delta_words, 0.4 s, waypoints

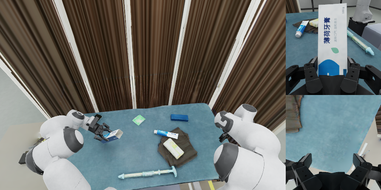R 558 935 499, 0 100 -1, 90 0 43, 85. L -268 993 559, 84 46 -30, -31 -4 -95, 55. Camera 1138, -1 71 71, 100 1 0

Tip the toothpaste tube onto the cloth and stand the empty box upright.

R right 0 open 1 L left 3 down 4 away 1 tipaway 1 ccw 2 tipright 4 close 1
